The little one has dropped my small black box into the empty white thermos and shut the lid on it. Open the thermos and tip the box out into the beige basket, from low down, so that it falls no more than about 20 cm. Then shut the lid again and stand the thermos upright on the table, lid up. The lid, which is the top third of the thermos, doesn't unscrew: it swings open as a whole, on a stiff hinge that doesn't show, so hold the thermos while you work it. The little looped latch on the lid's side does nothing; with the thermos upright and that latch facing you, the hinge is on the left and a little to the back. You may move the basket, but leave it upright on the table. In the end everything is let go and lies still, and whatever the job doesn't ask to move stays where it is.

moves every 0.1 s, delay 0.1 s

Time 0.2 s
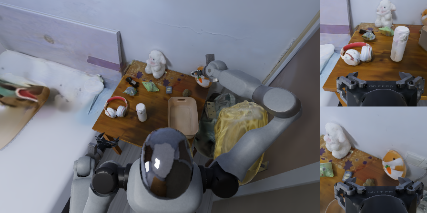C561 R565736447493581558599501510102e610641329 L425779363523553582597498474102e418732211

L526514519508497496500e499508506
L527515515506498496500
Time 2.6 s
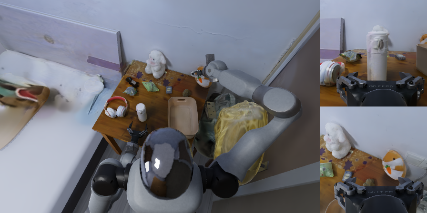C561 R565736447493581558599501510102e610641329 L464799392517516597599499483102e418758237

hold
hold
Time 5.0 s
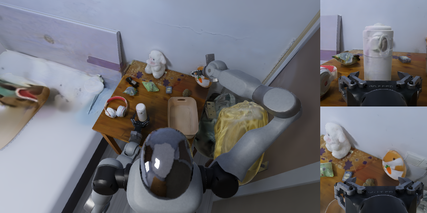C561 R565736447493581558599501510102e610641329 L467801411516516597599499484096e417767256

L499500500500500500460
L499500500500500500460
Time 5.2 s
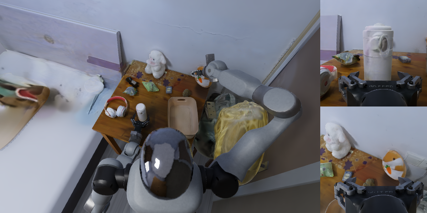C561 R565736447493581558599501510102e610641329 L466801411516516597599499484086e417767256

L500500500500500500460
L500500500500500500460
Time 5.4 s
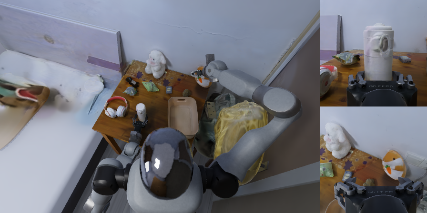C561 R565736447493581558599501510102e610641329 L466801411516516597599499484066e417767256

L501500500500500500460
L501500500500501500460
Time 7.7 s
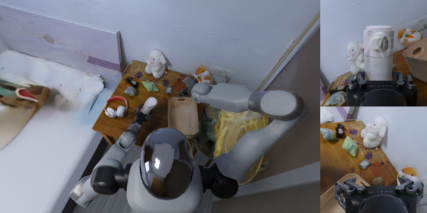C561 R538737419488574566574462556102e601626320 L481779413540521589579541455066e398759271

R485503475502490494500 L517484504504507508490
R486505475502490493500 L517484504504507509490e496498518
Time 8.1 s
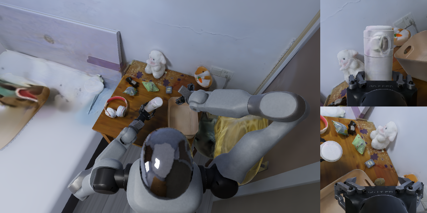C561 R531738409484572567558452566102e598623318 L489775414548524584565554447066e395758279

R489506480502491494500 L516486503504507509490
R486506478504487491500 L522488502504510513490
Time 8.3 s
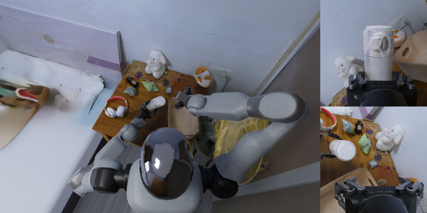C561 R529738405483572568552448568102e596622318 L492775414550527582559559445066e394757284

R485510475503484490500 L525482505506512513490
R486511479503484490500 L524483505506512514490
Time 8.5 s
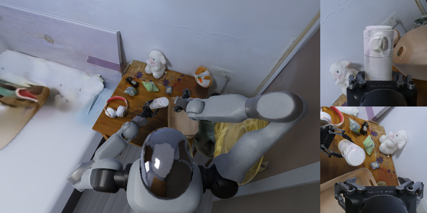C561 R526740400481571568540443572102e594621318 L497772415555529578547566442066e392755291

R489513486504485490500 L521486505505512514490
R490514491504485490500 L520486505505512514490
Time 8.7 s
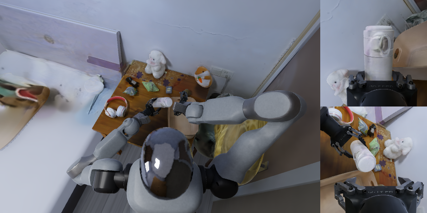C561 R523742398478570568527438573102e591620319 L502770416559534574534572440066e391752298

R492518502503487490500 L517487505505510513490e502492530
R492521510503488491500 L514487504504509512490e504493526
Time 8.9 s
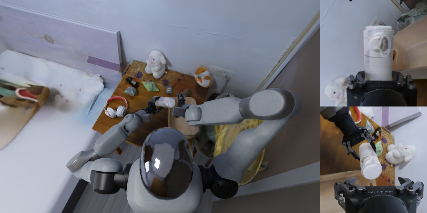C561 R521745397476570567514434574102e587620322 L505768416561538570521577440066e391750304

R494520515501494495500e498518526 L508490503503505506490
R496518514e508521523 L503492503
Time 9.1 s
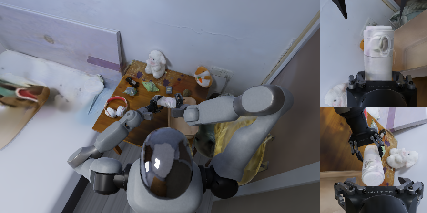C561 R520749400476570567507432573102e586623327 L506767417561540568514579440066e392750307

R494513513 L501497501
R496510510 L501496501
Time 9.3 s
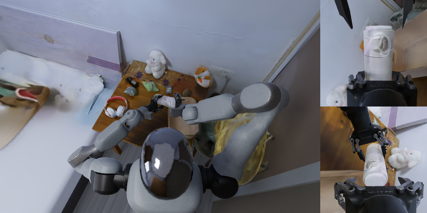C561 R519752403476571567508433574102e586626331 L506767417561540568514579440066e392749308

R497507508 L501496501
R497506506e507512509 L501495501
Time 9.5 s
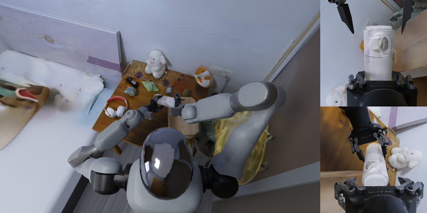C561 R519754404476571567508433574102e586628333 L506767417561540568514579440066e392749308

R497505506e510513508 L501496500
R497504505 L501497500
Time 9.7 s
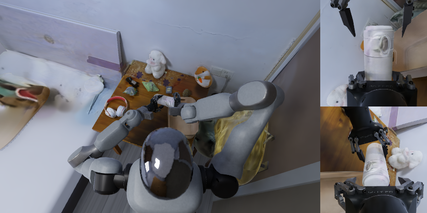C561 R518755405476571567507433574102e587630334 L507767417562540568514579441066e392749308

R497503505 L501498501e504505498
R498504505 Le504505497
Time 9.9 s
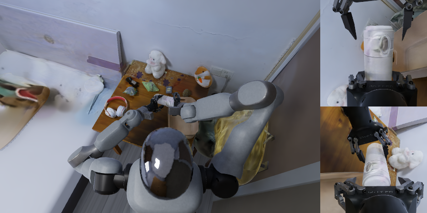C561 R518756406476571567508433574102e588631336 L507766417562539568514580441066e392750308

R498504505
R498502503
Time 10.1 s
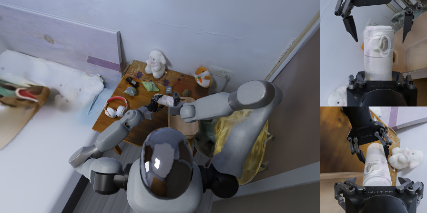C561 R517756407476571567508433574102e587632336 L507766417562539568515580441066e393750308

Re504504501
Re505503501
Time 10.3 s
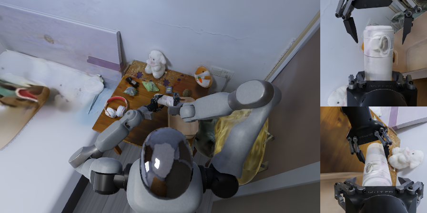C561 R517757407476571567507433574102e588632337 L507766417562539568515579441066e393750307

hold
hold
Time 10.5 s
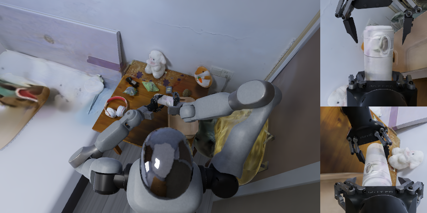C561 R517757407476571567508433574102e588633337 L507766417562539568515579441066e393751307

hold
hold
R500500500500500500460
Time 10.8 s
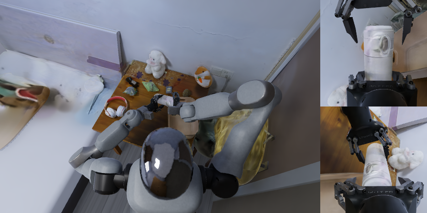C561 R517757407476570567508433574102e588633337 L507766417562539568515579441066e393751307

R500500500500500500460
R500500500500500500460
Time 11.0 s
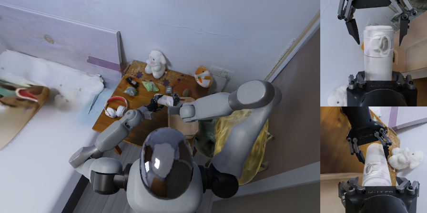C561 R517757407476570567508433574072e588633337 L507766417562539568515579441066e393751307

R500500500500500500460
R501499501501500500460
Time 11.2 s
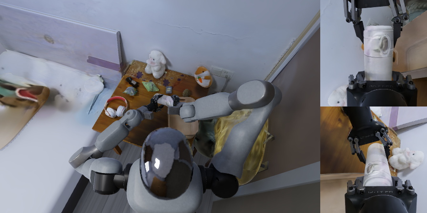C561 R517757407476571566508433574065e588633337 L507766417561539568515580441066e393751307

R501499501501500500460
R505502498498498500460 L502502498502501503490
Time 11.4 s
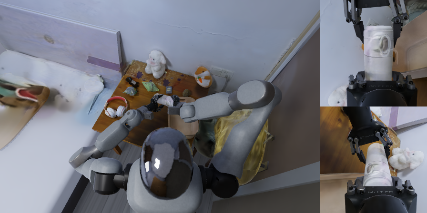C561 R517757407476570567508433574065e589633337 L507766417561539568515580441066e393751307

R510504495495495499490 L505504498505502507490
R515507493492493498490 L508505497509503511490
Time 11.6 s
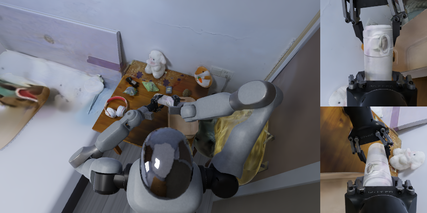C561 R519758406474573563505436576065e590632335 L508767417561540569510582444066e393750308

R517508492491492497490 L509505497512503513490
R518509491492492497490 L511506496512503513490e506503505
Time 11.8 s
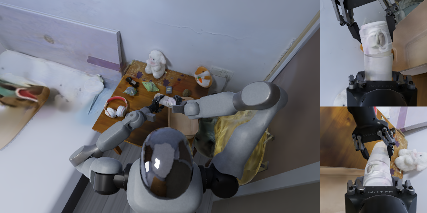C561 R522760404472578556498441581065e592631333 L509768416558540571500587451066e393750310

R518509492493492498490 L511505496512504513490e508505504
R518512492493492498490 L511506496511504513490
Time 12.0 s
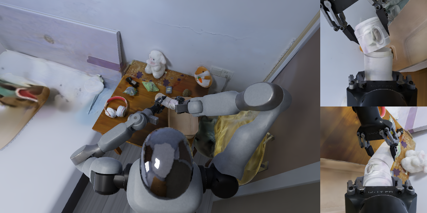C561 R526762403470581550491445583065e593630331 L511769416556539573490591459066e394750311

R518512493494492498490 L511507496511503513490
R517512494495492498490 L511506497512503513490
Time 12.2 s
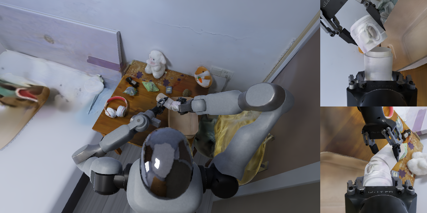C561 R529764401468584545485449585065e594630331 L513770416554538575480592467066e395751312

R517514494496492498490 L511506496512504514490
R516514495497493498490 L511506497511504514490e510507502
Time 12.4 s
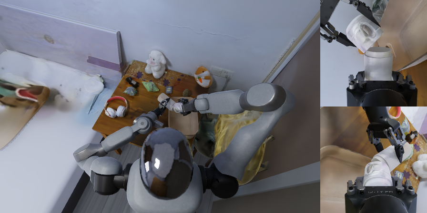C561 R532767400466585540479452585065e595631331 L515771415552537577470592477066e397751314

R516515495497493497490 L511507496511503513490e513511499
R514516495497493498490 L511507496511503512490
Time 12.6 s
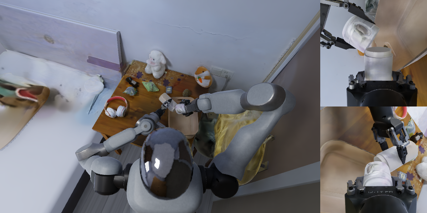C561 R535770399466587537473454584065e596632331 L517773415550535579460590485066e399752315

R514517496498493498490 L511507496512504513490
R514516497499494498490 L511506496512504513490
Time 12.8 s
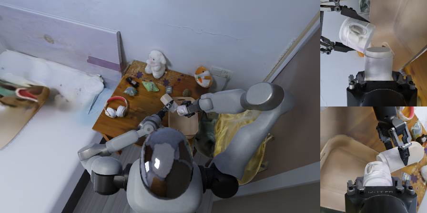C561 R537773398465588533467455583065e596633333 L519774414549533581451587494066e400753316

R513516497500494498490 L512506496511504513490e511508500
R509510499500497499490 L508503498507502508490e510510495
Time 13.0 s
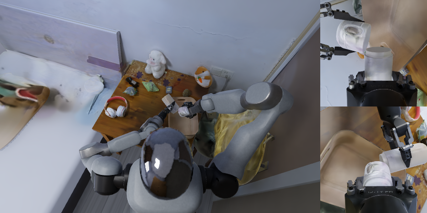C561 R540776397465588532463456581065e596634334 L521775414548531582442582503066e402754316

R507509499500498499490 L507503497506501506490
R507510500501497499490 L507502498508502508490
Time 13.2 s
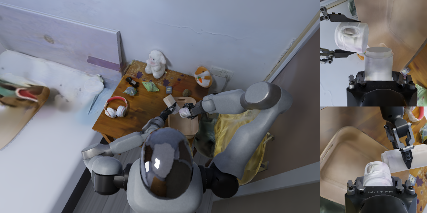C561 R541777397465588531461456581065e596635335 L522776413547530583439579506066e404755316

R508511499501497499490 L508504496507503508490
R505506500 L505501498504502504490
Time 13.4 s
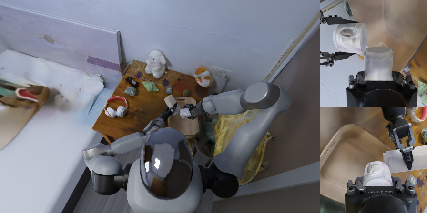C561 R542780396464588531458455579065e596636335 L523777413546529584434574511066e404755317

R505505500 L505500498503501503490e505505496
R505506501501499500490 L505500499505502504490e506506496
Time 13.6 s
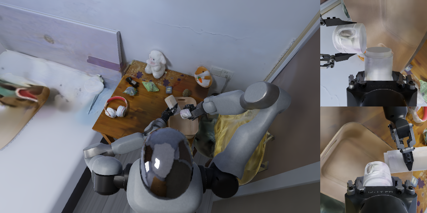C561 R542780396464588531458455579065e597637336 L524777413546528584432572513066e405756316

R505507500 L506501498504502504490
R505506501501499499490 L505500498504501504490
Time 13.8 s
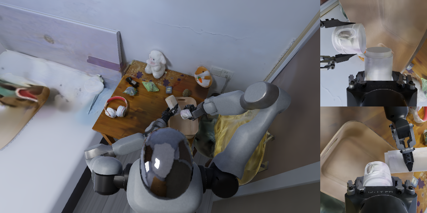C561 R543782396464588531457455578065e597638336 L524778413546527584430570515066e406756316

R505506500501499499490 L506500498505501504490
R505506500501499499490 L506500498505502504490
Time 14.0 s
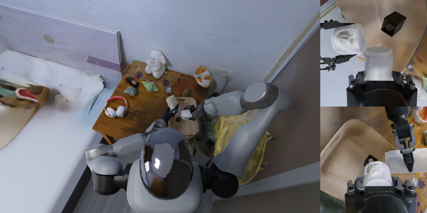C561 R544783396464588531456454577065e597638337 L525778412546526585428567518066e406757316

R503503501 L504499498502501502490
R502501501 L502498499
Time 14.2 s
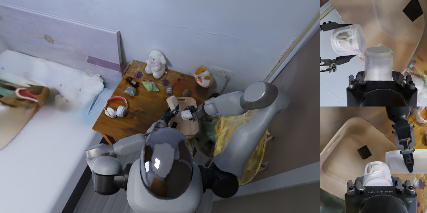C561 R544784396464588531455454577065e597639337 L525779412546526585427565519066e407757317

R502500501 L502498499
R502500501 L502498499
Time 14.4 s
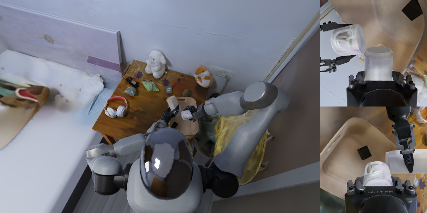C561 R544784396464588531455454577065e597639337 L525779412545526585427565519066e407757317

R502500501 L502498499
R502500501 L502498499
R502500501 L502498499
R502500501 L502498499
R500496502500501501490 L499496500498500496490
R497492502499503501490 L497495501495499493490
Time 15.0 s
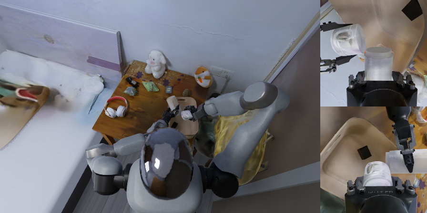C561 R544784396464588531455454577065e597638337 L525779412546527585428567518066e406756317

R493487504499505502490 L493492502492497489490
R491484504499506502490 L490491503489496487490
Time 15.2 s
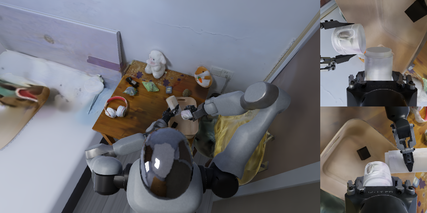C561 R543781396464588531459455579065e597637336 L524778412546529584433573512066e406756316

R489482505499506502490 L489490503489497486490
R489482505500507502490 L489489504489497486490e496504486
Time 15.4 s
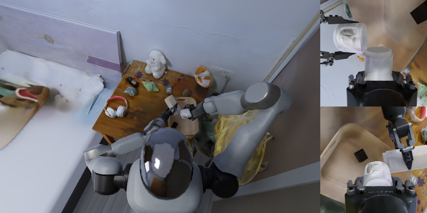C561 R541778396464588531463456582065e597636334 L522777413548532582440580504066e404757314

R488483506501507502490 L490490503489496486490e498506485
R489484505501507502490 L490491503489496486490
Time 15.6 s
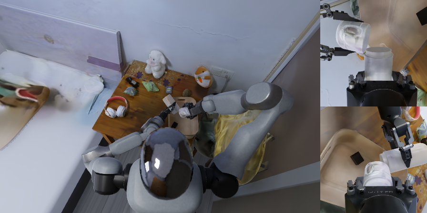C561 R539775397464587534468455583065e597634333 L520775414549534581448585495066e404757311

R487484506502508502490 L490491503489496486490
R486483506503508503490 L489490503489496486490
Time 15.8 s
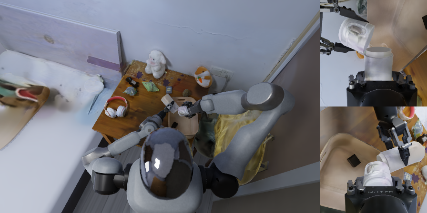C561 R536772398465586536474454585065e597633332 L518774414550536579458590486066e403758309

R485484507504508503490 L490490503489496486490
R485484507505509503490 L490490504489497486490
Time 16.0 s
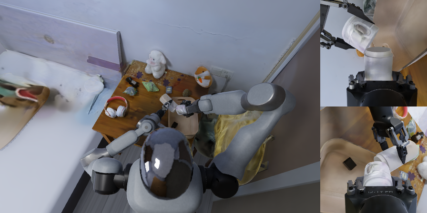C561 R533769399465585541480451585065e596632331 L516773415551537577468592477066e403758308

R484485507505509503490 L490491503489497486490
R483486507506509503490 L489491503489496487490
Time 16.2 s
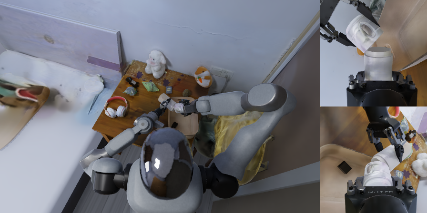C561 R530766401467582546487448584065e596631331 L514771415554538575478592469066e402759306

R483487508507509503490 L489492503489496487490
R483488508507509503490 L490493503489497486490
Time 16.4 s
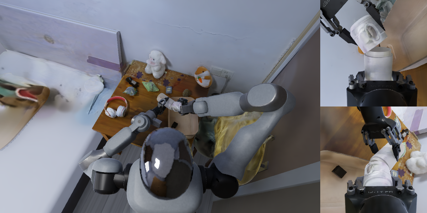C561 R527763403468579552494443582065e596632331 L512769416555539574488591461066e402759304

R483490507507508503490 L491495502489497488490
R485492507507507503490 L492495502491497490490
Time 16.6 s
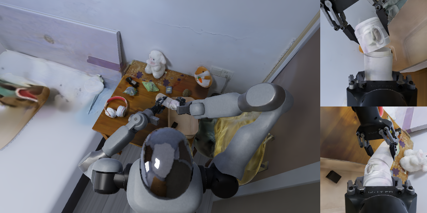C561 R524760404470575558501439579065e595633333 L510768417558539572497589454066e403760303

R488494505506505502490 L493497501493498492490e505506492
R493497502503503501490 L496500500496499495490
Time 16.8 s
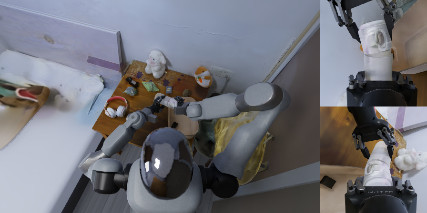C561 R521759405471572563505435576065e594634334 L509767417559539571503586449066e403761302

R494498502502502501490 L497500500496499496490
R493498503503503501490 L497500500495499496490
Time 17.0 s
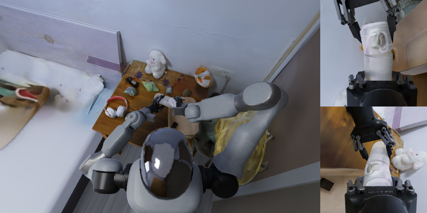C561 R520759406472571564506434575065e593634336 L508767417559539570506585447066e404761301

R493497503503503501490 L497499500496499496490
R494498502503502501490 L497500500496499496490
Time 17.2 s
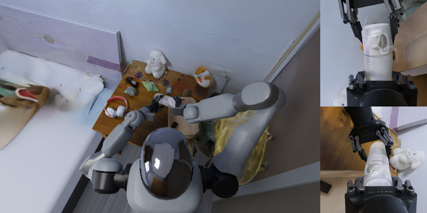C561 R519758407473569567508433573065e592635337 L508766417560539570509583445066e404762300

R494498502503502501490 L498500499496499496490
R494498502503502501490 L497500500496499496490
